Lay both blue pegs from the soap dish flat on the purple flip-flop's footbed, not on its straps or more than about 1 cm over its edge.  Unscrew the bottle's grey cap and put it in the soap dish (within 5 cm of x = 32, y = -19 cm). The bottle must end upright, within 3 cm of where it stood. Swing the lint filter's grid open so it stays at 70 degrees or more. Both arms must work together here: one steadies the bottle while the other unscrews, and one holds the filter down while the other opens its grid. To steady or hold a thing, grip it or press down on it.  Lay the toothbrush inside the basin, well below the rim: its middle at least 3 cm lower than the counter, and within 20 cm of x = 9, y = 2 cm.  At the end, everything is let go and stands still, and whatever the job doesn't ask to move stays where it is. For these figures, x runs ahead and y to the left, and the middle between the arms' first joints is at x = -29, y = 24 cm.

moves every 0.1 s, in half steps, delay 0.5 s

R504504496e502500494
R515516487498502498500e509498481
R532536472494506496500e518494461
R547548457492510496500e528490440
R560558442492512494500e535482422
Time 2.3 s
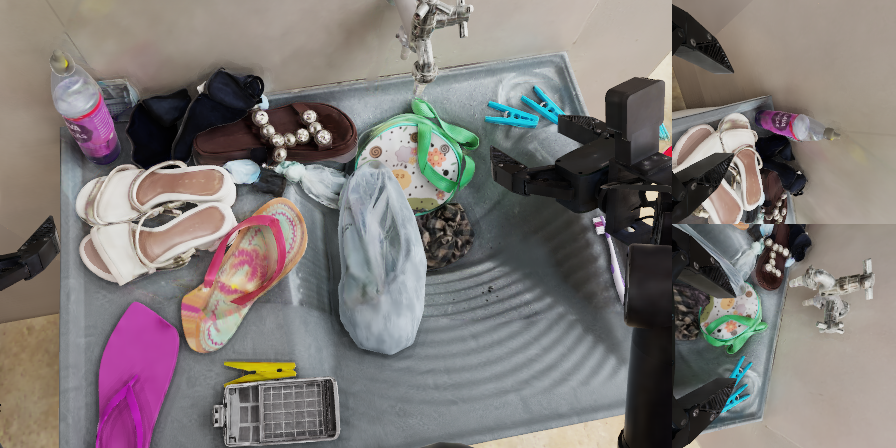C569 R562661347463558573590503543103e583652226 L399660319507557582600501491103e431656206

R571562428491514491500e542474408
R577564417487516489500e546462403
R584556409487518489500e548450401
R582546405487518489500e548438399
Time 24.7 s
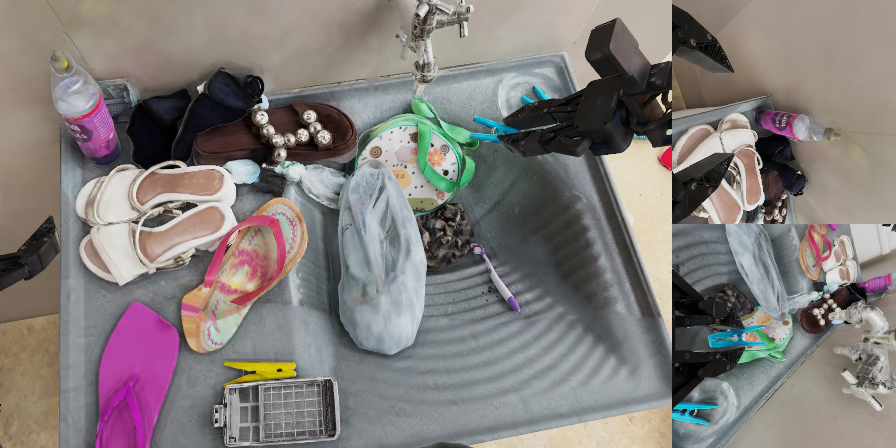C569 R560670349440575528541499591024e624584258 L399660319507557582600501491103e431656206

R437486456
R456488471500500502490
R456490471
R450494467
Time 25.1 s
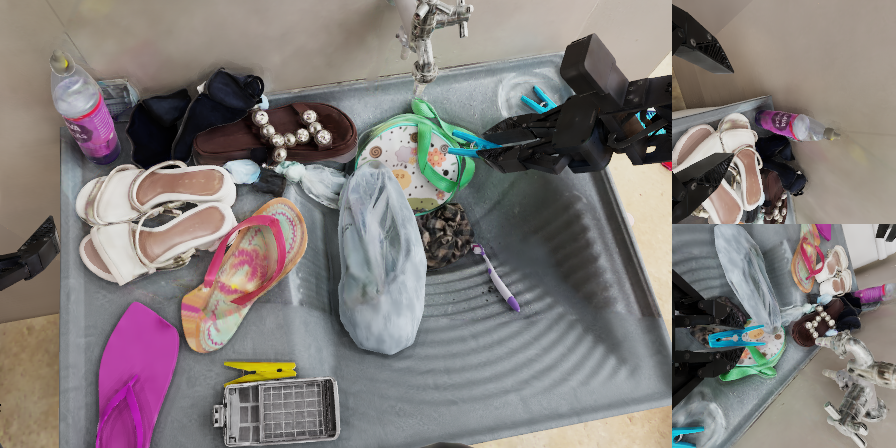C569 R552668343439574528541500591024e626583256 L399660319507557582600501491103e431656206

R437492456500500502490
R454494469
R454496471500500500490
R444498466
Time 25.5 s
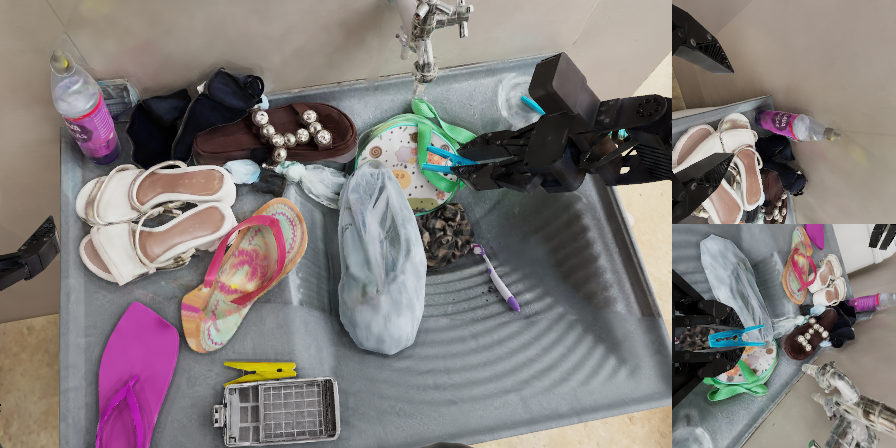C569 R542667336439574528542500591024e626583254 L399660319507557582600501491103e431656206

R433498458500500500490
R454500469
R454502469
R446502467500502500490
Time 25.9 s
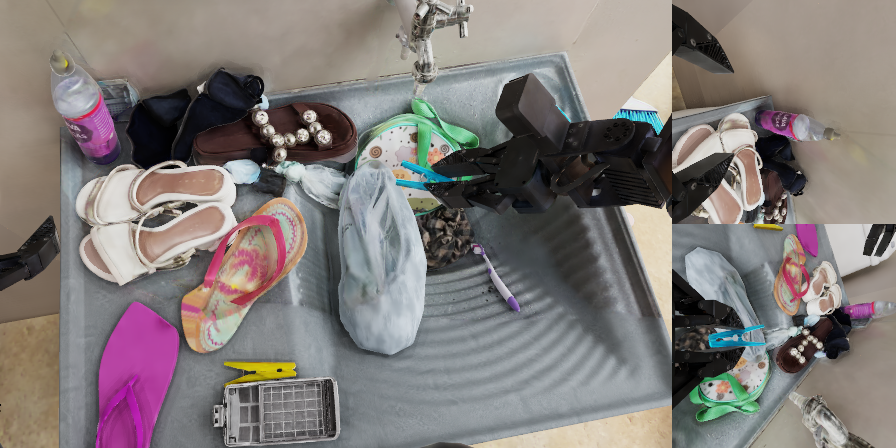C569 R533666330439574529544501590024e626583256 L399660319507557582600501491103e431656206

R433502456
R454500467
R452500467500500502490
R444500466
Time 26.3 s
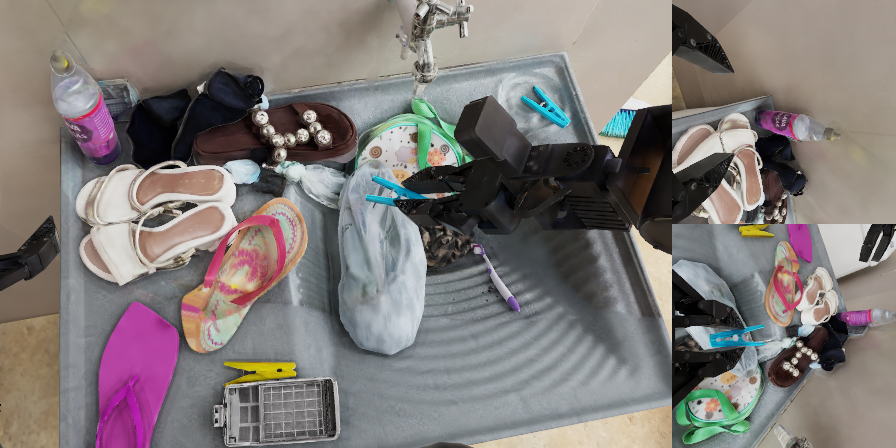C569 R522666324439574530545500589024e624583259 L399660319507557582600501491103e431656206

R433502454
R454502469
R454502467500500500490
R444502464
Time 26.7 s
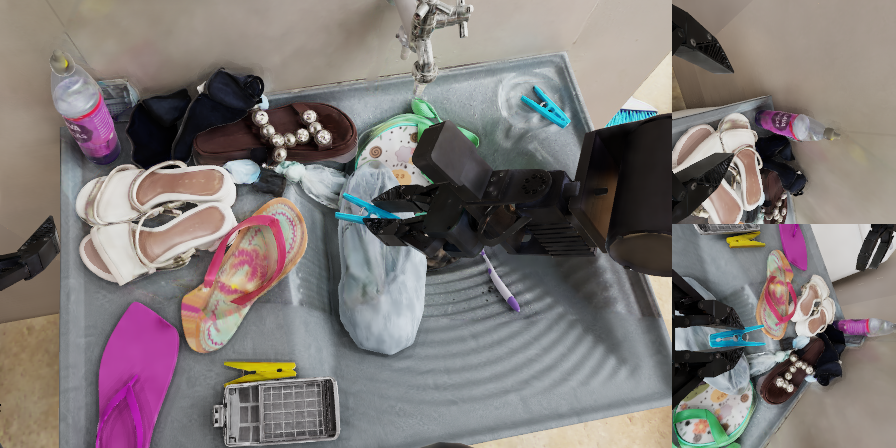C569 R512666318440573531547500589024e620583265 L399660319507557582600501491103e431656206

R433502452500500502490
R454502467
R454506463
R446506463
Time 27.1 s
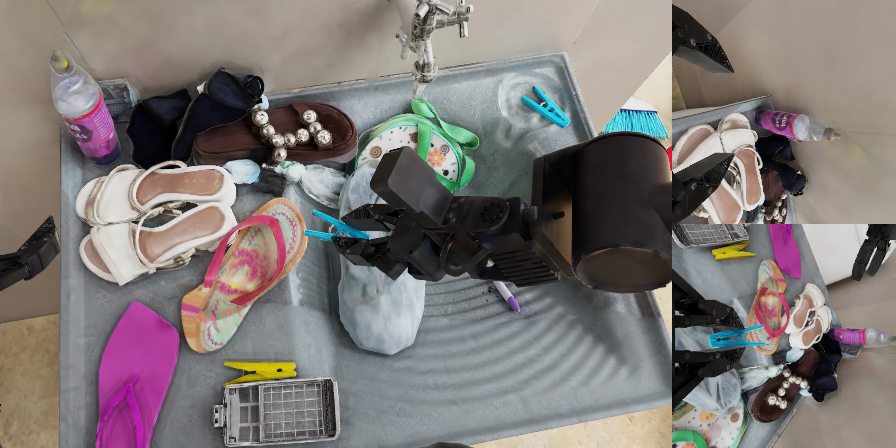C569 R502666312440573532548500588024e615584271 L399660319507557582600501491103e431656206

R435508450500500502490
R456506463
R456508459
R448508461500502500490
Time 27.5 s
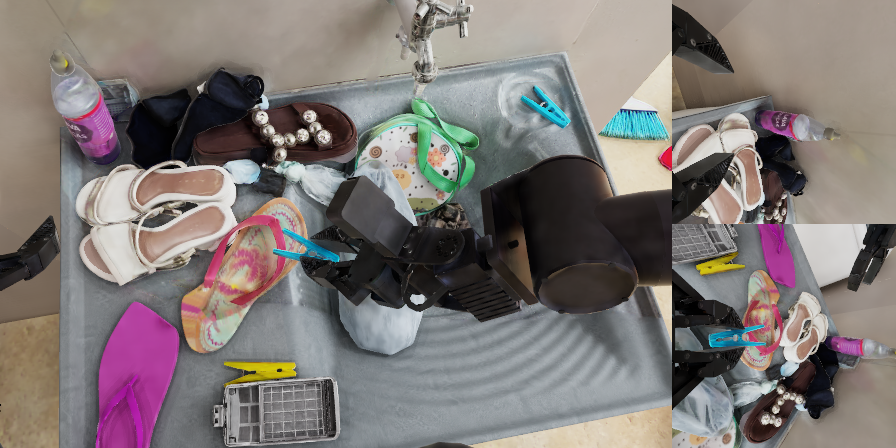C569 R491667305440573533549500587024e608587278 L399660319507557582600501491103e431656206

R437510452
R456508465
R458510467
R456512467500504500490
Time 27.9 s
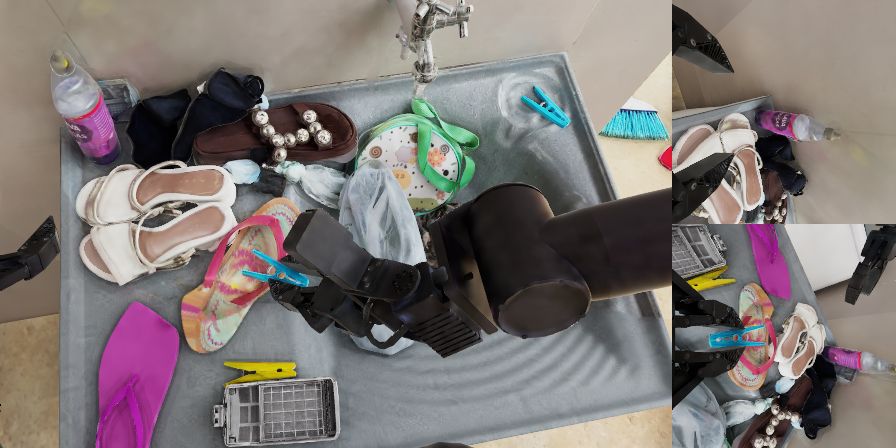C569 R482668298440572534549500587024e599590284 L399660319507557582600501491103e431656206

R454512459
R464510468
R475506478
R481504483
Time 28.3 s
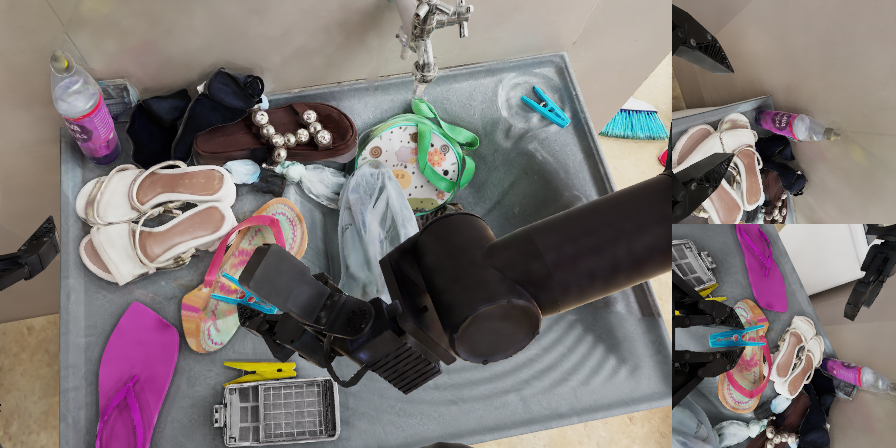C569 R471670290441572535551500586024e587596290 L399660319507557582600501491103e431656206

R483504485
R483504487
R487504491
R489502491
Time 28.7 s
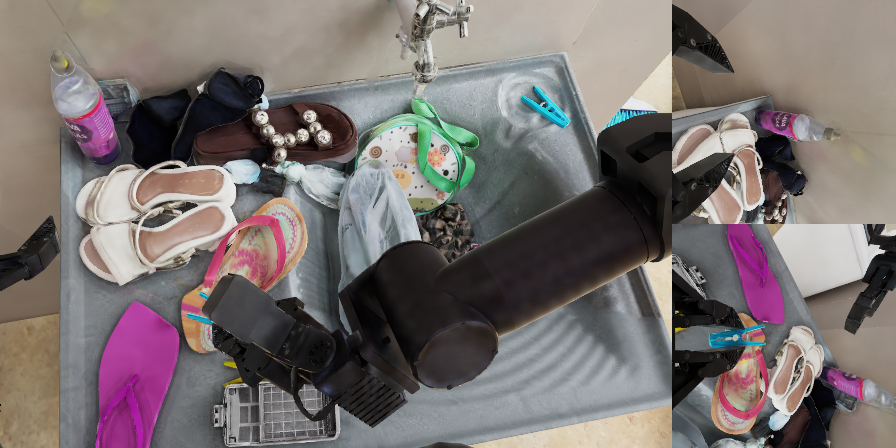C569 R464672284441573535551500586024e579600292 L399660319507557582600501491103e431656206

R489502491500502502490
R487502491
R491504491
R496502496
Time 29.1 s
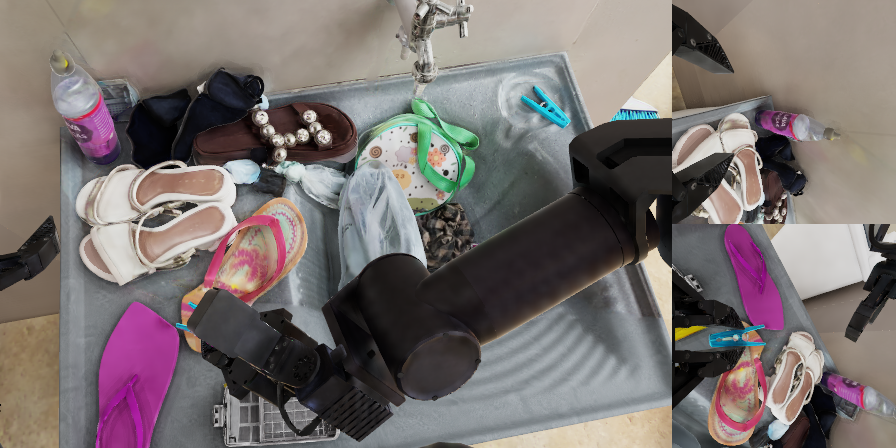C569 R462673282441573535551500586024e576602292 L399660319507557582600501491103e431656206

hold
hold
hold
R478506507
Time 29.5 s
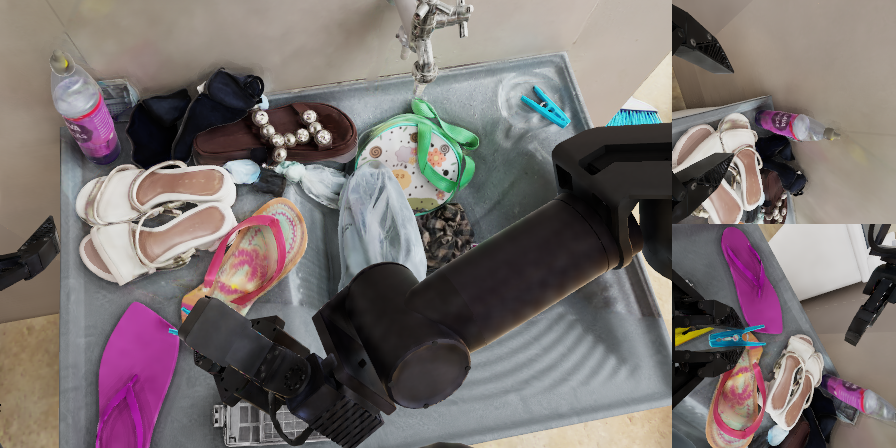C569 R460673280440572535551501586024e574603292 L399660319507557582600501491103e431656206

R453514511500502498490
R435516514498500498490
R431516516498500498490
R439514516
R441522512500500498490
R439532512
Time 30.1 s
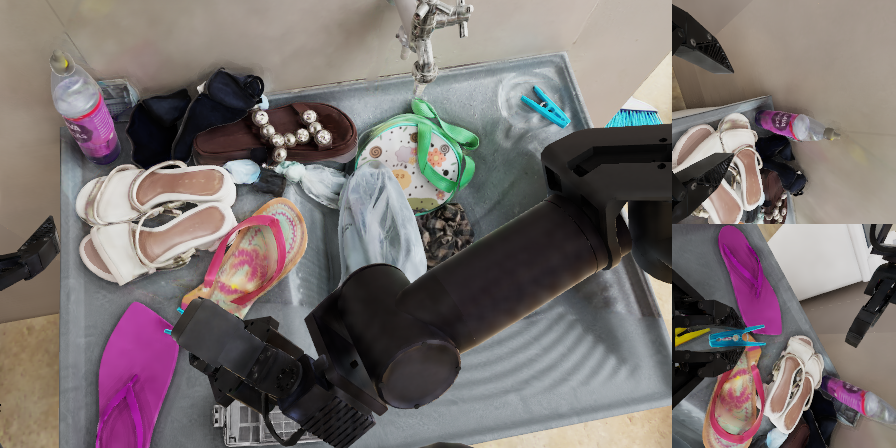C569 R455675281441573535552500585024e569604292 L399660319507557582600501491103e431656206

R461520508
R478522505
R482532505e485534485
R488534501e491538483
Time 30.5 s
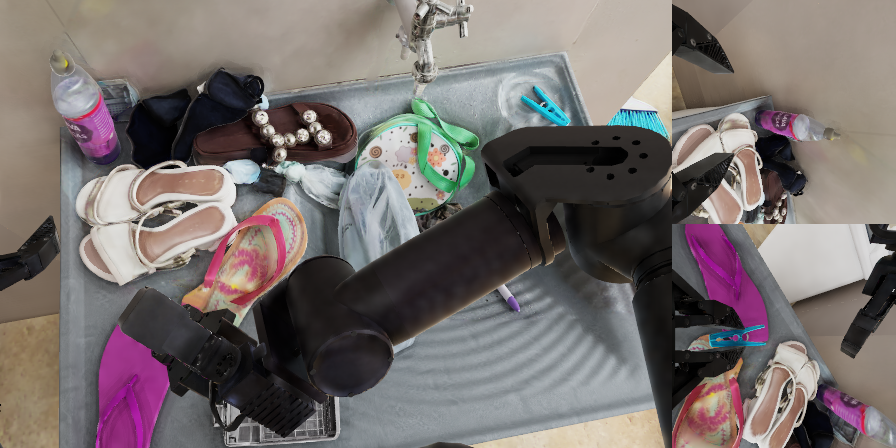C569 R443679285442574535552500585024e557606293 L399660319507557582600501491103e431656206

R494528496
R496512498498500498514
R498504498500500498510
R500498500500500500507
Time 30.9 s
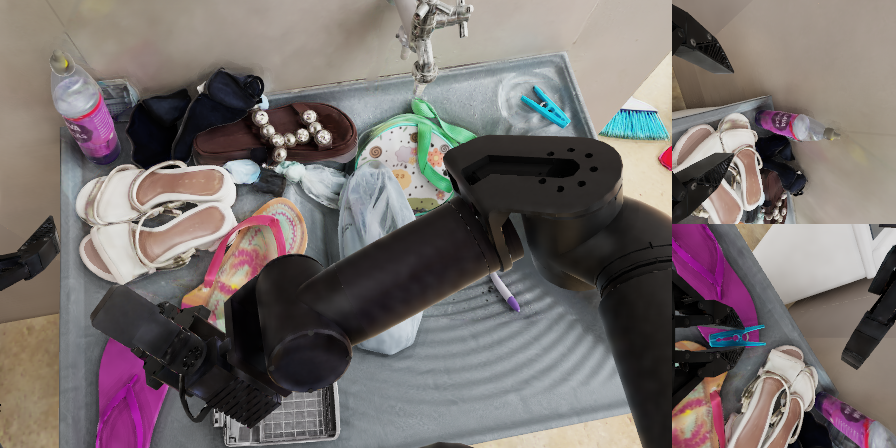C569 R436684287442574536552499586024e551609291 L399660319507557582600501491103e431656206

hold
hold
hold
hold
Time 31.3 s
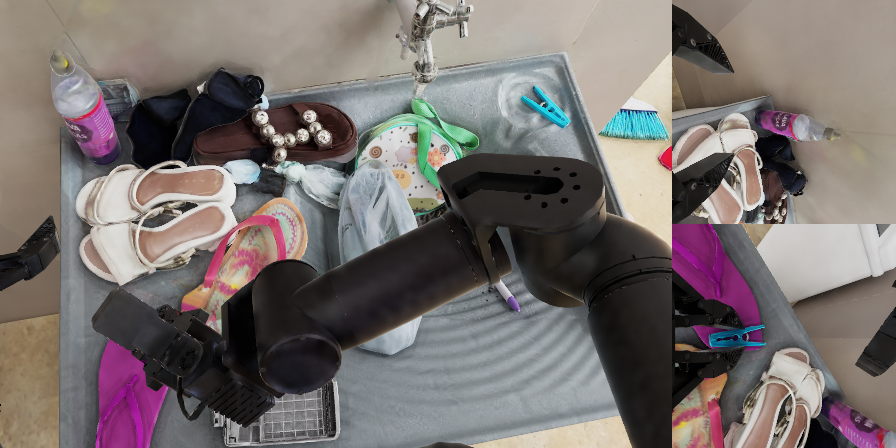C569 R436688286443575535552500585031e550613290 L399660319507557582600501491103e431656206

R502480498
R506460496
R521442489
R535434480e538488508
R533446480e536496504
R525460484
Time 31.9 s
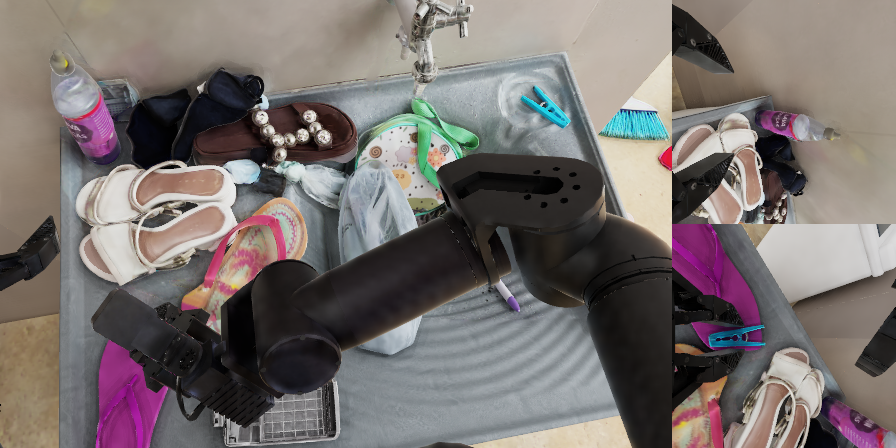C569 R436687285443575534552500585032e551612290 L399660319507557582600501491103e431656206

R515482489
R504494498
hold
hold
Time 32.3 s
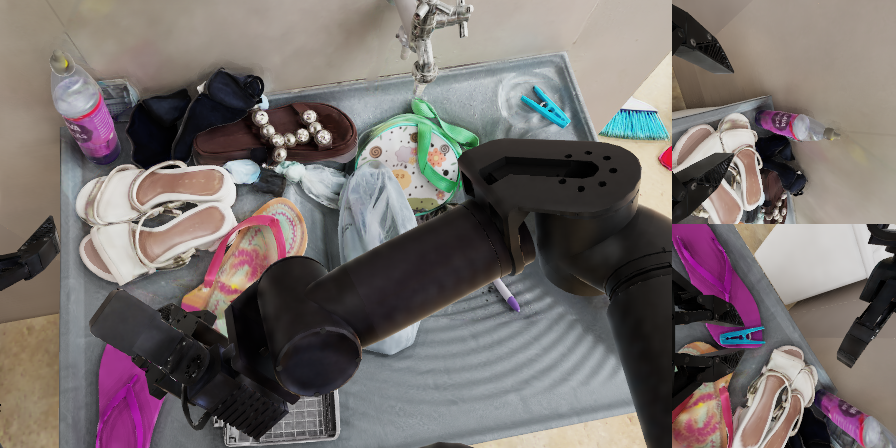C569 R441675283443574535552500585032e555609292 L399660319507557582600501491103e431656206

R523494515502502500505
R546488531502502500505
R560486540500504500500
R561484542
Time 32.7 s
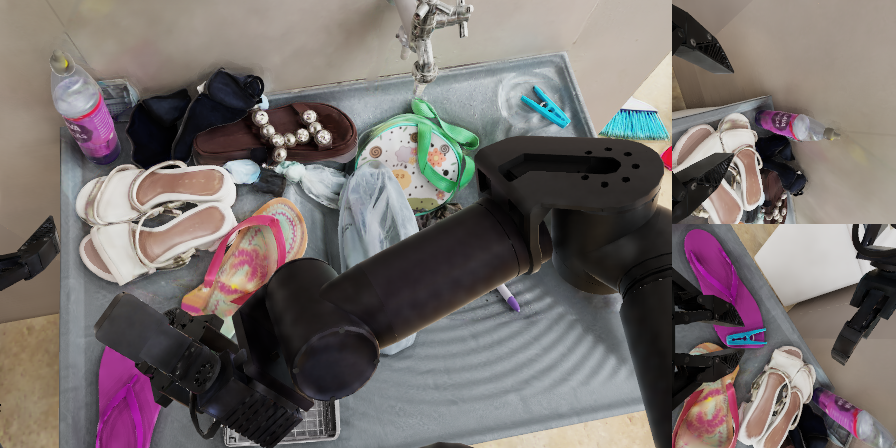C569 R443673281443575535552500585032e560608292 L399660319507557582600501491103e431656206

R564484540500504500500
R540488529
R540490527
R550490529500502500500
R565488542502506500500
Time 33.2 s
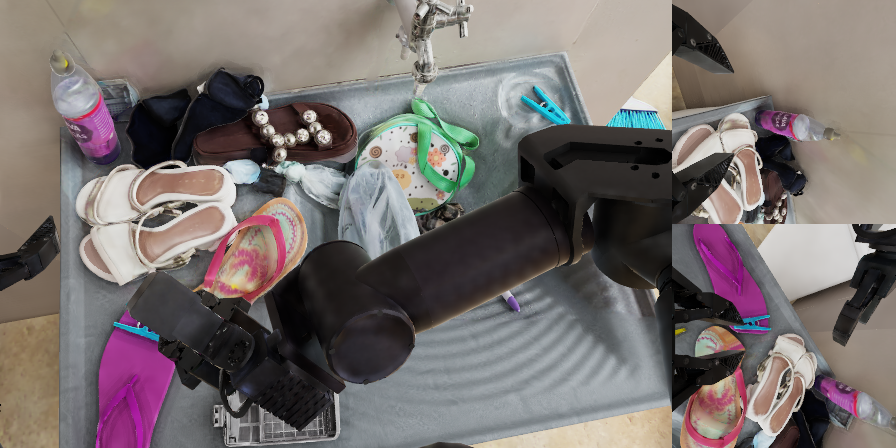C569 R454671287444574535554500584037e568605292 L399660319507557582600501491103e431656206

R540492527
R542494527502504498500
R552492529
R566490540500504500500
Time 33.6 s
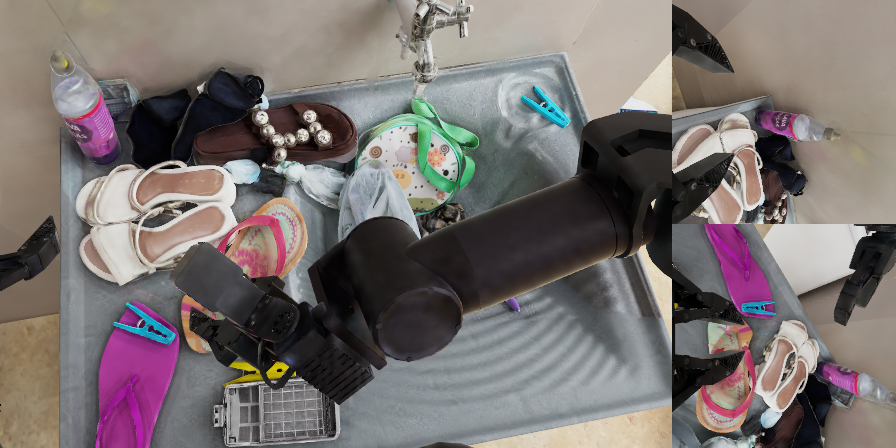C569 R463669294444575537555501583037e579602291 L399660319507557582600501491103e431656206

R544494529
R544496527502504500500
R554496529500504500500
R568498536
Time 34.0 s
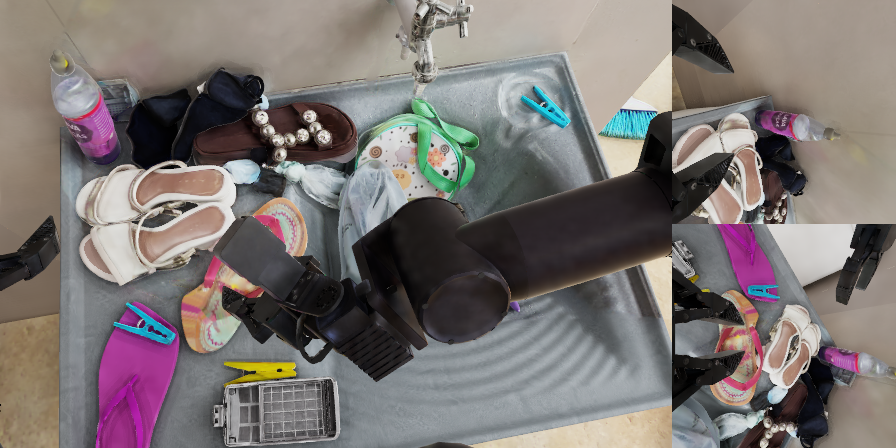C569 R475667300445575538557500582037e591598287 L399660319507557582600501491103e431656206

R545498525
R545498525502504498500
R554498527500504500500
R568500536
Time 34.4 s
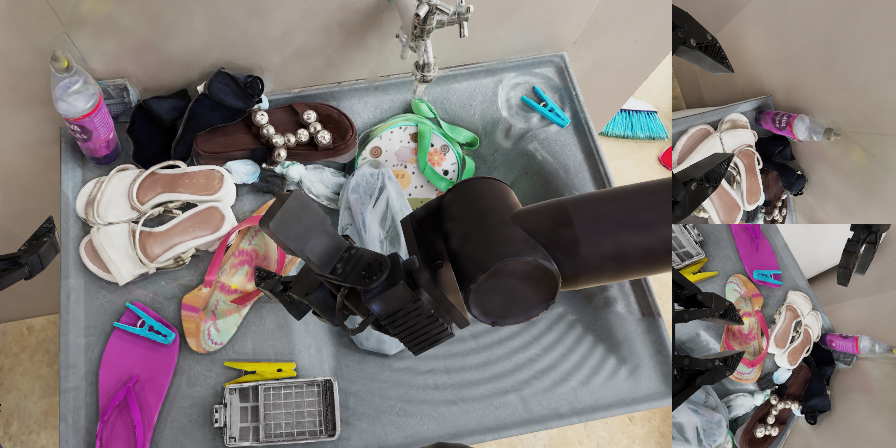C569 R483666305446574539559501581037e599595283 L399660319507557582600501491103e431656206

R547502525500504498500
R549502525502506498500
R556500530
R570502536500506500500
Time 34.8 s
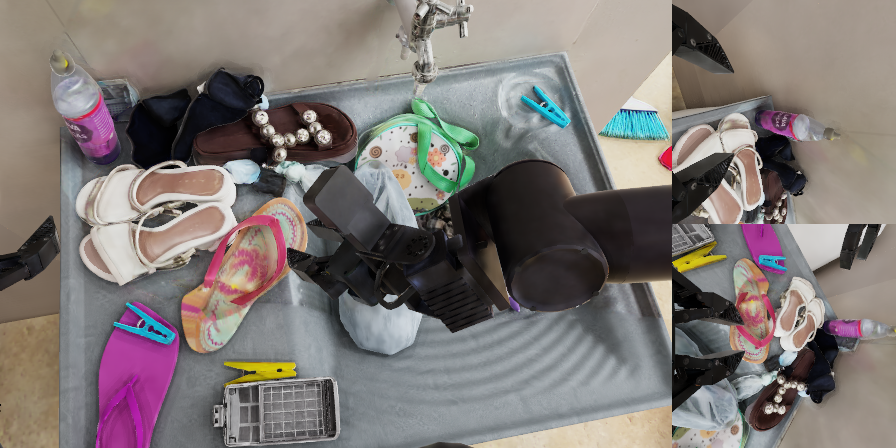C569 R495665312446574540561501579037e609591277 L399660319507557582600501491103e431656206

R546500527
R549502525
R558502530500502498500
R574502541500506498500
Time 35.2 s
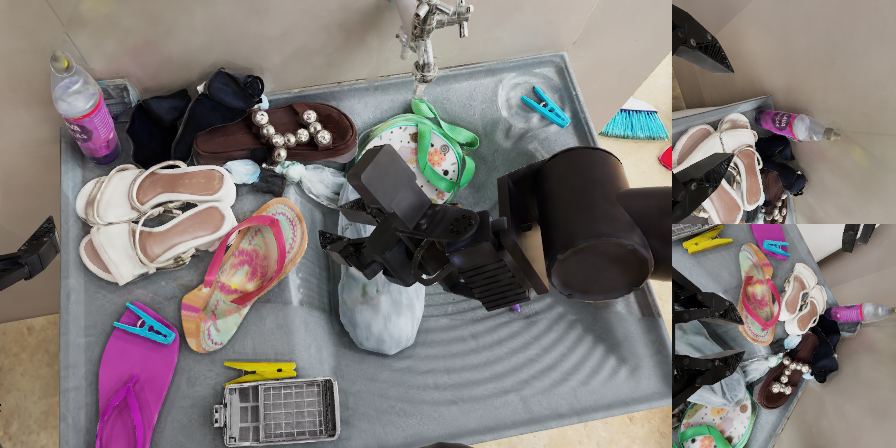C569 R504665316447574542562500578037e615589271 L399660319507557582600501491103e431656206

R547500525
R547500525500506498500
R556500530
R572500541502506500500
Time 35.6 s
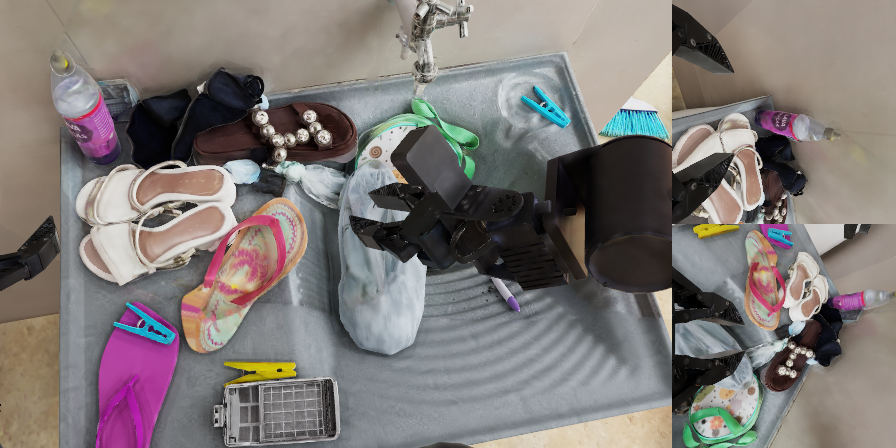C569 R514665322448574543564500577037e620587264 L399660319507557582600501491103e431656206

R548500529
R546502527
R556504530498504500500
R572504541500508498500
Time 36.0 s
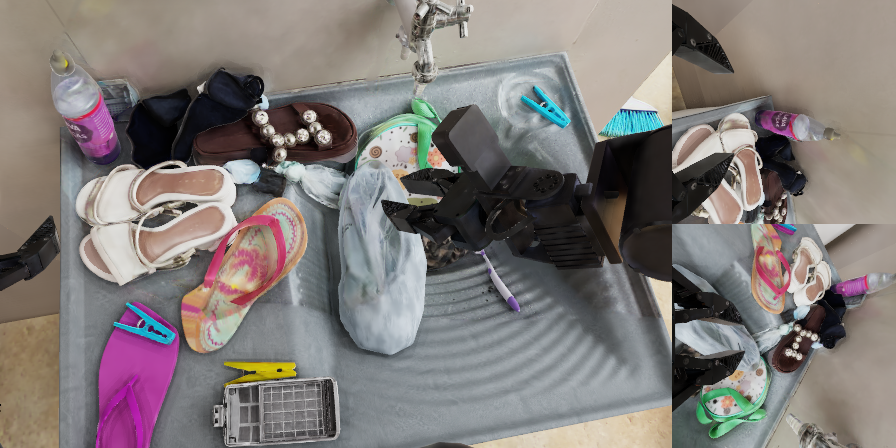C569 R524665327449575543565500576037e624586258 L399660319507557582600501491103e431656206

R546502527
R544502527
R554504533500502500500
R569508542500506500500
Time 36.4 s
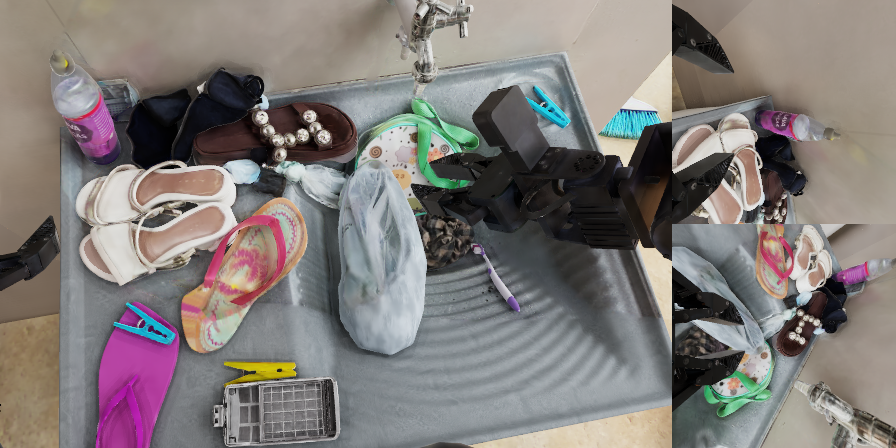C569 R535666333450574545567501574037e627585254 L399660319507557582600501491103e431656206

R546506527
R547510525
R554514531500504500500
R570518538500508498500
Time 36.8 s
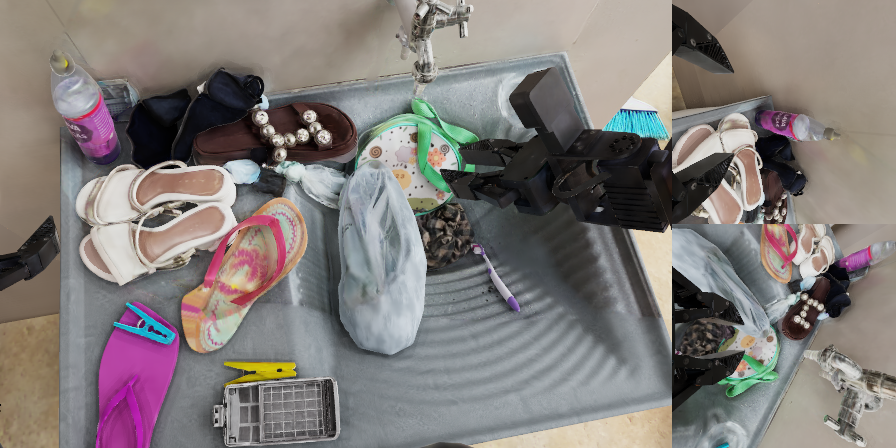C569 R545666338451574546568500573037e628585251 L399660319507557582600501491103e431656206

R545514523
R545516525
R552520531
R566524538498504500500
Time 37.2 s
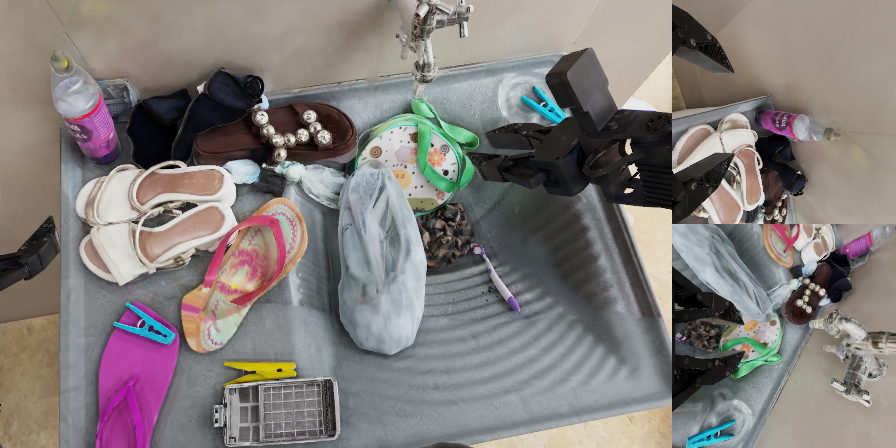C569 R555667345452574547570500571037e628584250 L399660319507557582600501491103e431656206

R543518523
R543520525500504498500
R548524531
R562530538498504500500
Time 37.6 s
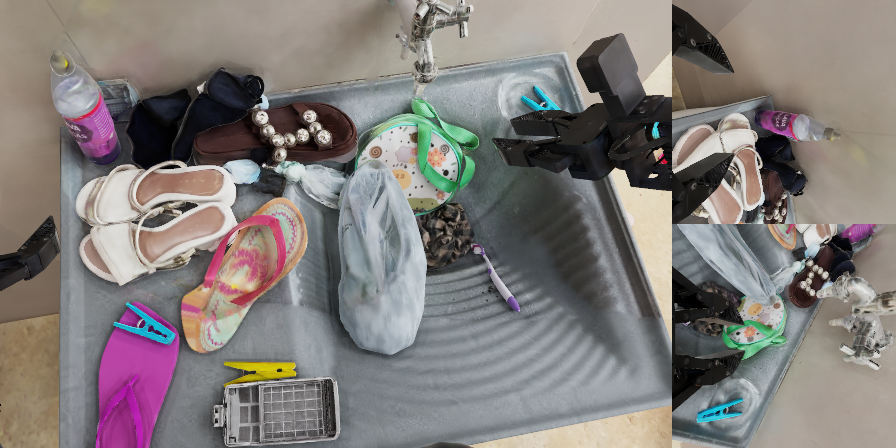C569 R565669351453574548571499570037e628585250 L399660319507557582600501491103e431656206

R541522525
R541522523
R541522525500502498500
R546524527
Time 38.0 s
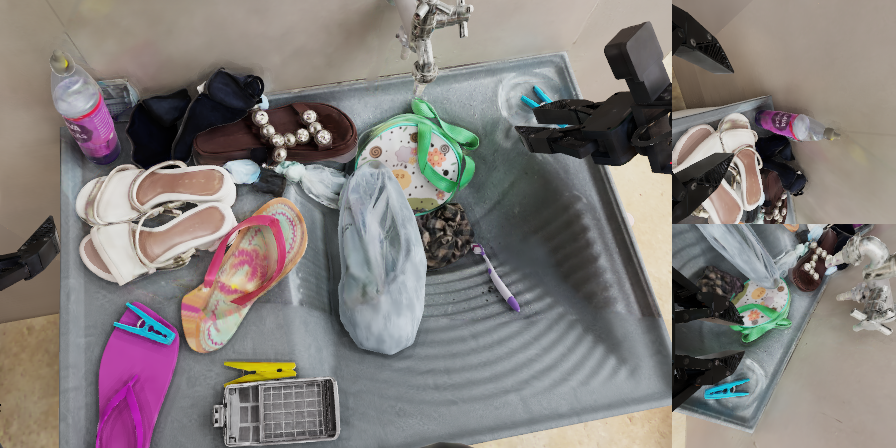C569 R574672358454574549572500569037e627586253 L399660319507557582600501491103e431656206

R535520520
R529516516
R523514511
R519514509498502500500
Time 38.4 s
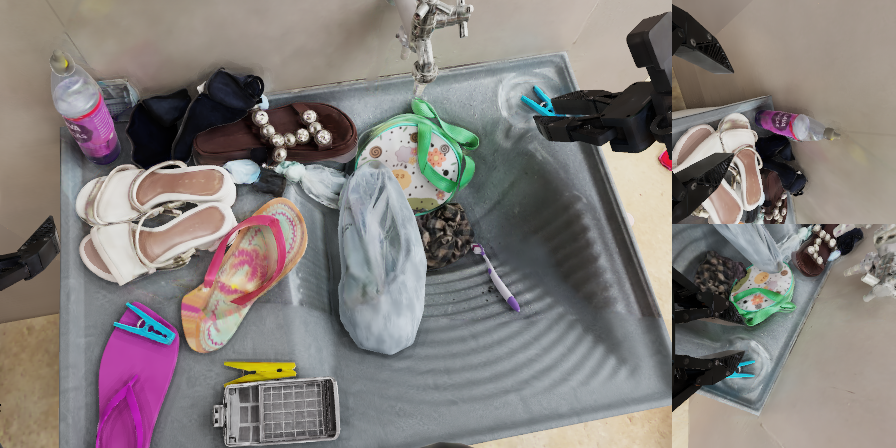C569 R583676364455574550574500568037e625587257 L399660319507557582600501491103e431656206

R516512507
R514510505
R514510505
R514510507
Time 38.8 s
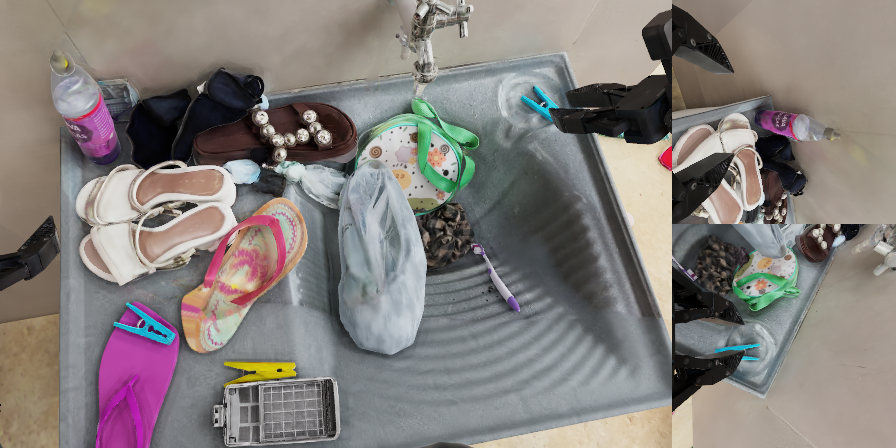C569 R589678368455574550574500567037e623589260 L399660319507557582600501491103e431656206

R514510505
R508508502
R504508500
R500506498
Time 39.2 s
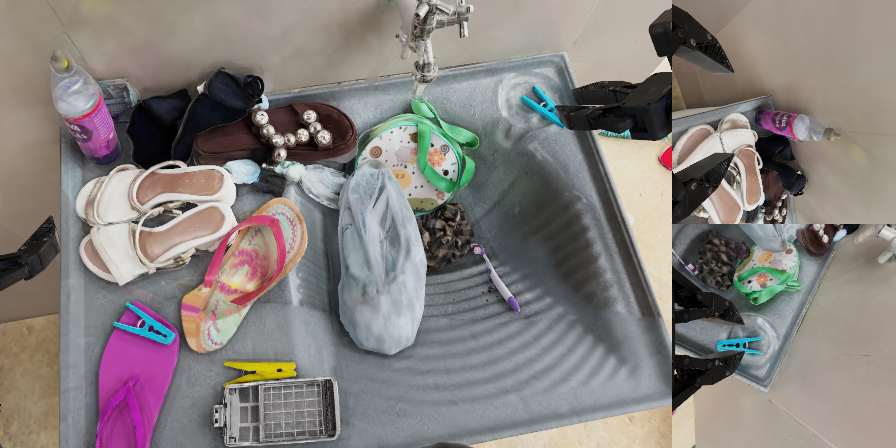C569 R591679369455574550575500567037e622590261 L399660319507557582600501491103e431656206

R502504498
R502504496
R502504498
R500504498
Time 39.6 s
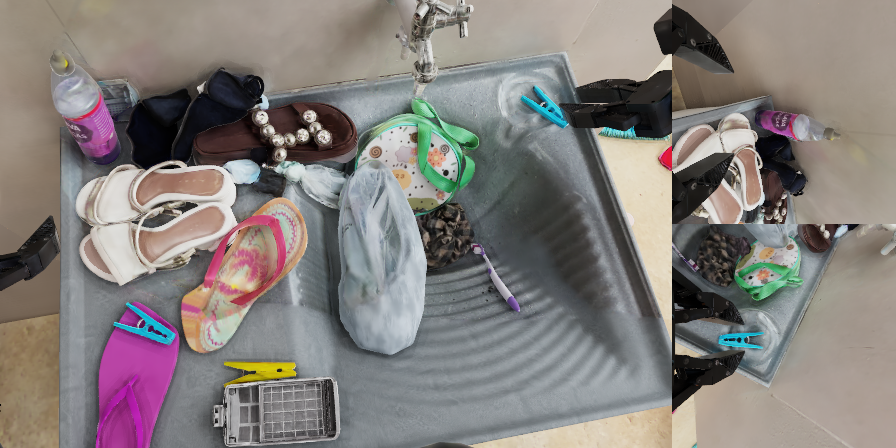C569 R593680370455574550575500567037e621590262 L399660319507557582600501491103e431656206

hold
hold
hold
hold
R498506502500502500500
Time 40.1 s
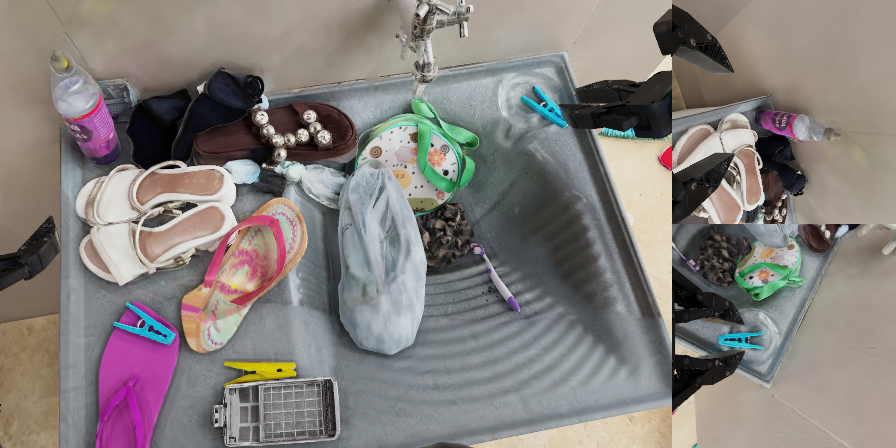C569 R593680370455574550575500567037e621590263 L399660319507557582600501491103e431656206

R496510506
R494512506
R496510508
R498510506500504500500
R498512508
R496512506
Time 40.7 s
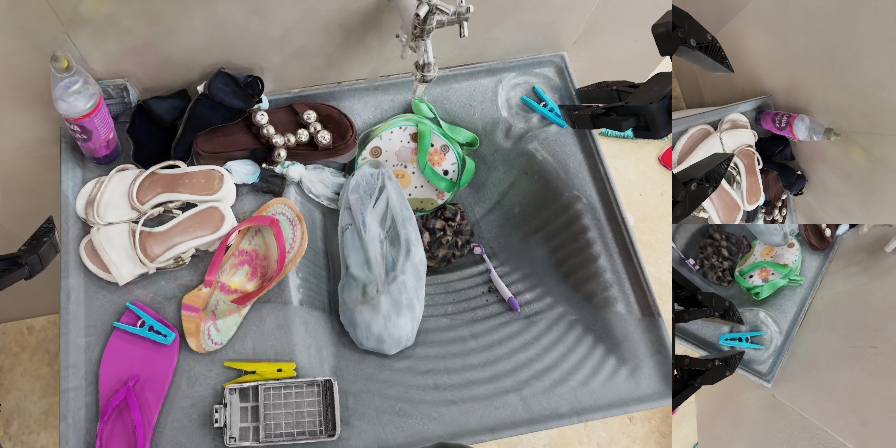C569 R593681371456574550575500566037e621591263 L399660319507557582600501491103e431656206

R496510506
R496510506
R496512506500502500500
R496512506
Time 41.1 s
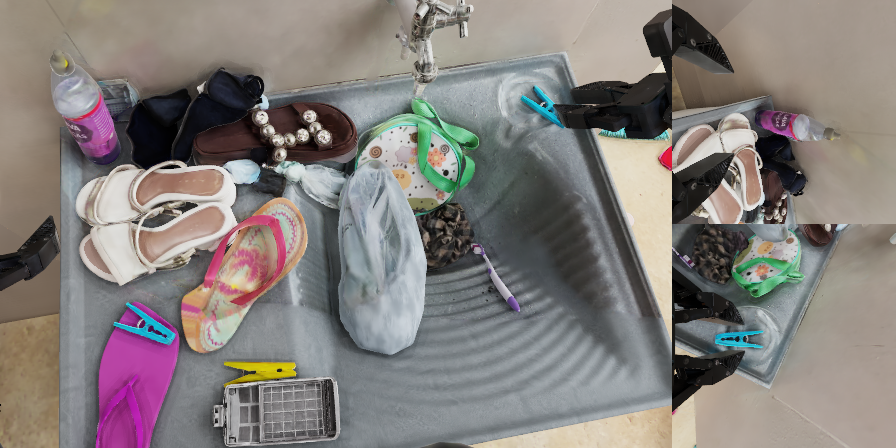C569 R592684372457574551576500565037e619592265 L399660319507557582600501491103e431656206

R498512506500502500500
R498512506
R498512504
R500510504500502500500
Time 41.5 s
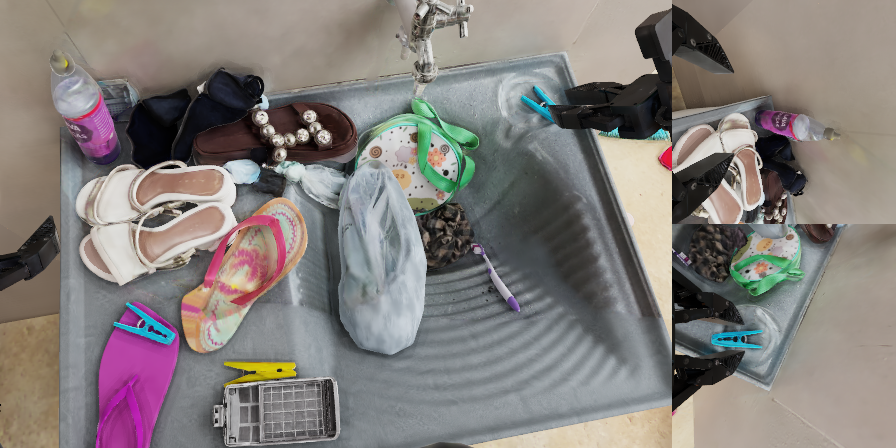C569 R591685373457574551576500564037e618593266 L399660319507557582600501491103e431656206

R500510502
R500512500
R500512500
R502512500
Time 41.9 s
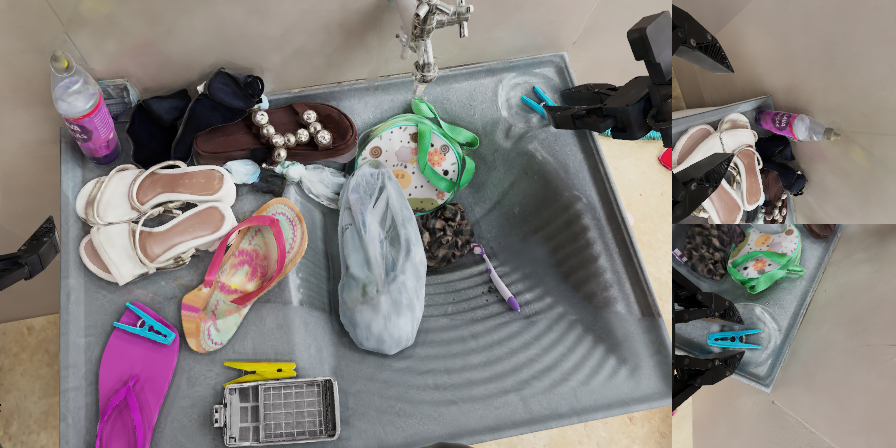C569 R590688374457574552577500564037e617595267 L399660319507557582600501491103e431656206

R502514500
R500500500
R500500500500500500500
hold
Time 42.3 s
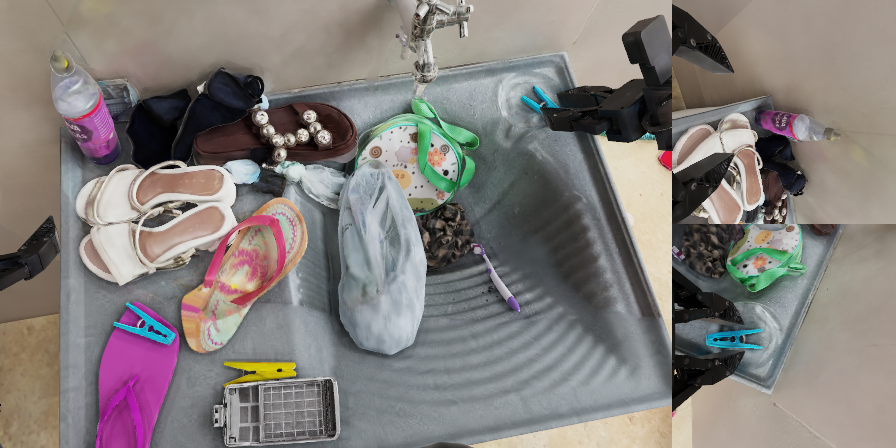C569 R590690375457574552577500564037e616596268 L399660319507557582600501491103e431656206

hold
R500500500500500500472
R502500500500500500472
R500500500500500500478
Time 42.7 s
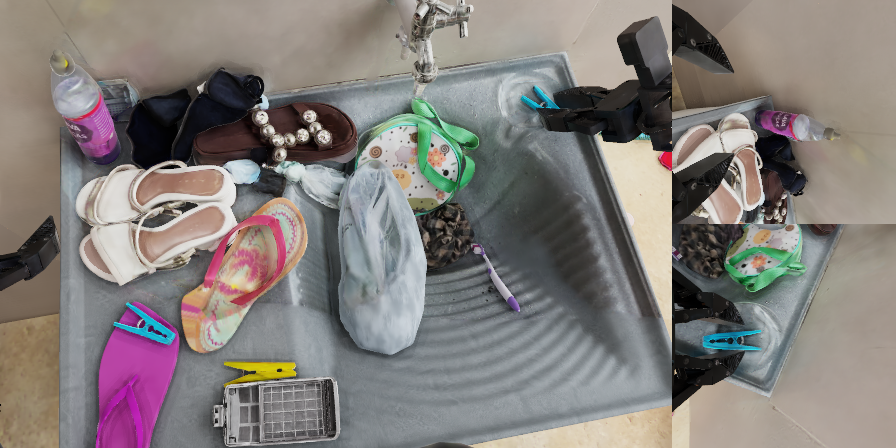C569 R589690375457574552577500564037e615596269 L399660319507557582600501491103e431656206

R500500500500500500485
R500500500500500500485
R500500500500500500485
R500480498
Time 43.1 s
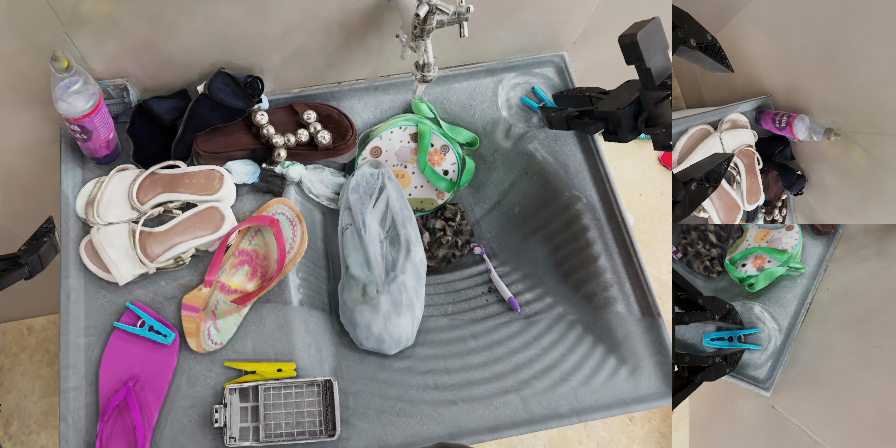C569 R589690375457573553577500564024e615596269 L399660319507557582600501491103e431656206

R500460496
R501436484
R500424472
R500432472
R497446480
R497470492
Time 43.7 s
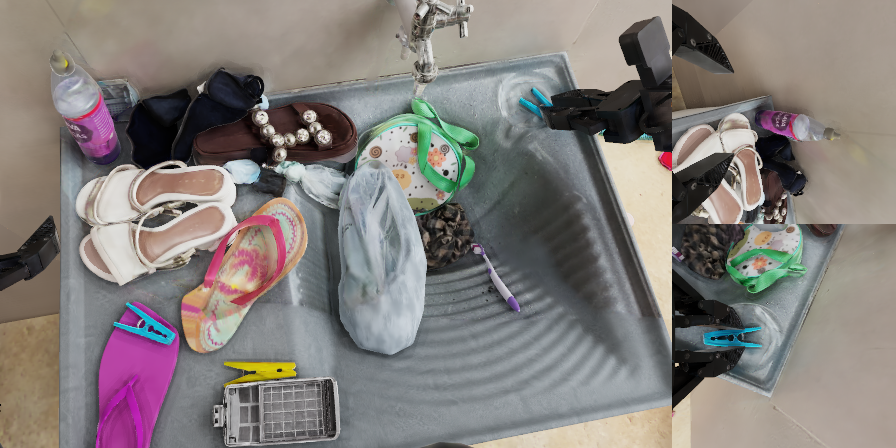C569 R589688374457574552577500564024e617594266 L399660319507557582600501491103e431656206

R498486500
R498494502
R500496502
R502496502
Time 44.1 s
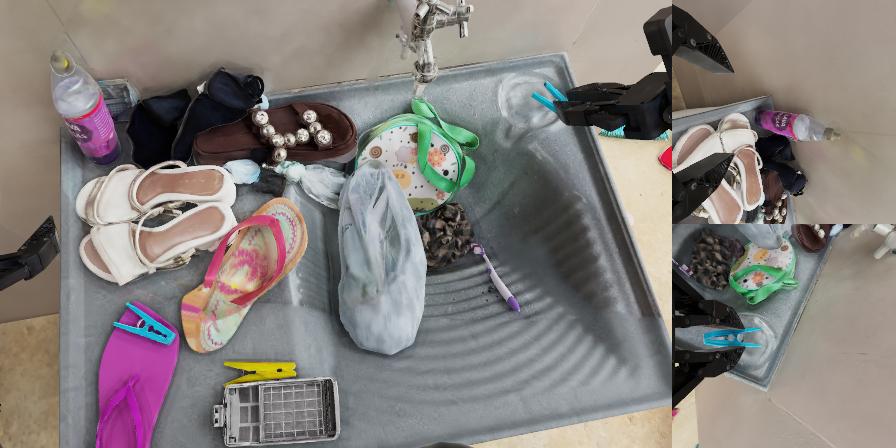C569 R589676368457574552577500564024e623589260 L399660319507557582600501491103e431656206

R502496502
R502496502
hold
hold
